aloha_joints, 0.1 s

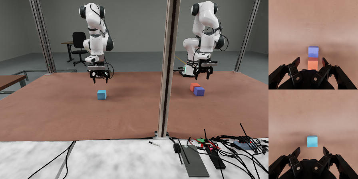R joints 10 13 3 -126 -1 139 14, 533 -392 129, 0 -1 -100, 1 -100 1, 89. L joints -6 6 -9 -137 5 142 -21, 486 418 134, 0 3 -100, 3 -100 -3, 88. Camera 1584 -143 537, -91 1 -40, 1 100 0
[-0.097, 0.097, -0.154, -2.389, 0.090, 2.481, -0.361, 0.99, 0.182, 0.228, 0.053, -2.207, -0.013, 2.430, 0.239, 1.00]

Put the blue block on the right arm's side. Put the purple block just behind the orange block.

[-0.094, 0.042, -0.162, -2.374, 0.030, 2.413, -0.299, 1.00, 0.179, 0.171, 0.057, -2.204, 0.001, 2.370, 0.226, 0.99]
